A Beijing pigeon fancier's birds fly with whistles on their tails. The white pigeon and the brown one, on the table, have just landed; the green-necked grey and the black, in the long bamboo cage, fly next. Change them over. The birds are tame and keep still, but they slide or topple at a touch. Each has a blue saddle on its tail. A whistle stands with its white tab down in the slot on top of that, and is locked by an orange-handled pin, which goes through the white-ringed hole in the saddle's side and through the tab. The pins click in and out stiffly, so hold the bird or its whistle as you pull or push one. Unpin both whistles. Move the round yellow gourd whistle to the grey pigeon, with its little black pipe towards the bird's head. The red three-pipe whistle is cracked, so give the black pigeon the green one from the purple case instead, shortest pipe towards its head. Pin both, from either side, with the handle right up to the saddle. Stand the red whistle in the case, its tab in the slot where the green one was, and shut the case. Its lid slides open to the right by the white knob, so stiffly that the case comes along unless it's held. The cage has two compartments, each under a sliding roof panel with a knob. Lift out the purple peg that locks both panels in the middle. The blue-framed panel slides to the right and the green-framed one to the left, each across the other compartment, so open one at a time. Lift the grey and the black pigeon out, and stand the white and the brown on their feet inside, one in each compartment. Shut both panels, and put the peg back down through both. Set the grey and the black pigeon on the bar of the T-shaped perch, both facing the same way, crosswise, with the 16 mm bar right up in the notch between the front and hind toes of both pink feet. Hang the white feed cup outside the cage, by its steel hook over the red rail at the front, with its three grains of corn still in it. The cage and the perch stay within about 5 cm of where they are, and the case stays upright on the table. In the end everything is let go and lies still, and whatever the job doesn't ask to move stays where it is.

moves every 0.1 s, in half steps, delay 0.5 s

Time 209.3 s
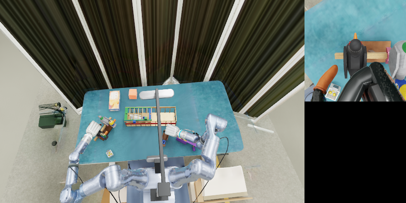C559 R527806363497599489405500532062e582703339 L381795363488599509547497588066e389734253

R494512504504500500500
R494512504504500500500
R494510504
R492510503504500500500
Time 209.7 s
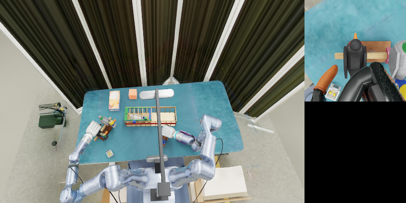C559 R521809364499600496404500529065e578709342 L381795363488599509547497588066e389734253

R494506506
R498502502
R500498504
R500496504
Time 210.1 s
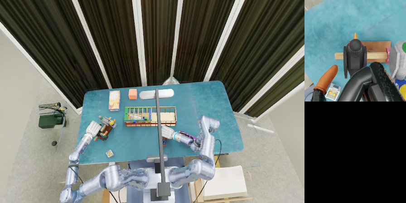C559 R520812364499600498404500529065e577713343 L381795363488599509547497588066e389734253

R498496502
R498496502
R498496502
R498496502
